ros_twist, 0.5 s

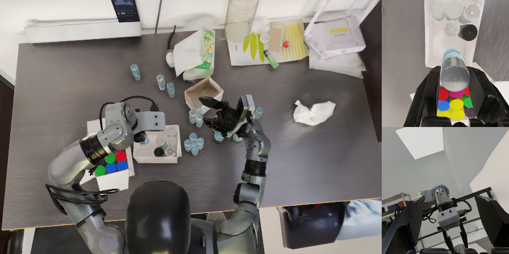R 313 -86 303, 15 76 63, 93 10 -34, 60. L 292 88 180, 0 -17 -99, -100 -5 1, 30. Camera 39 -44 1050, 30 -1 -96, -4 -100 0

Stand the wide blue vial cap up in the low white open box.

right_twist: {linear: {x: 0.000, y: 0.000, z: 0.000}, angular: {x: 0.00, y: 0.00, z: 0.00}}
right_gripper: {position: 0.060}
left_twist: {linear: {x: 0.005, y: -0.009, z: -0.155}, angular: {x: 0.00, y: 0.00, z: 0.00}}
left_gripper: {position: 0.018}
